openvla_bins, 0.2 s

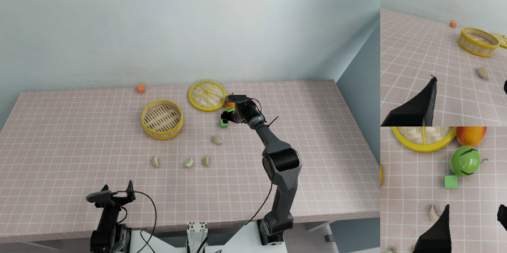R 207 -31 1085, -1 18 98, 100 2 1, 72. L -288 241 924, -3 -57 82, 97 -20 -11, 100. Camera 1023, -2 -56 -83

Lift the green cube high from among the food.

124 129 142 122 129 127 183 128 128 128 128 128 128 255
